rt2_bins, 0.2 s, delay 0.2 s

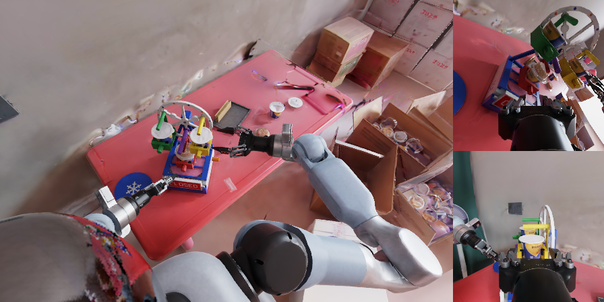R 377 -354 242, 75 66 -11, 66 -75 -1, 73. L 402 -178 132, 31 -86 -41, -48 -51 71, 32. Camera -22 -100 883, 44 -33 -83, -59 -81 0

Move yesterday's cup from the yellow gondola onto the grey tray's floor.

0 128 128 128 128 128 128 74 128 129 129 128 128 128 177
